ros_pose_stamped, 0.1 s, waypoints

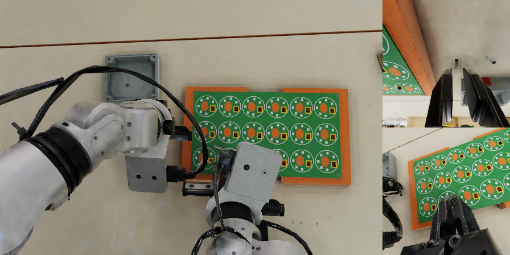R 288 -13 51, 77 -2 -64, -3 -100 -1, 1. L 355 91 16, 31 -3 -95, 7 100 -1, 14. Camera 163 -12 690, 26 9 -96, 1 -100 -8
right_pose: {position: {x: 0.2884, y: -0.0134, z: 0.0509}, orientation: {x: 0.906, y: -0.016, z: 0.423, w: 0.004}}
right_gripper: {position: 0.0014}
left_pose: {position: {x: 0.3546, y: 0.0912, z: 0.0162}, orientation: {x: 0.034, y: 0.987, z: -0.009, w: 0.156}}
left_gripper: {position: 0.0136}

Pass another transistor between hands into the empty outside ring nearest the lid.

right_pose: {position: {x: 0.2885, y: -0.0134, z: 0.0478}, orientation: {x: 0.906, y: -0.016, z: 0.422, w: 0.004}}
right_gripper: {position: 0.0000}
left_pose: {position: {x: 0.3551, y: 0.0909, z: 0.0136}, orientation: {x: 0.033, y: 0.987, z: -0.011, w: 0.156}}
left_gripper: {position: 0.0138}
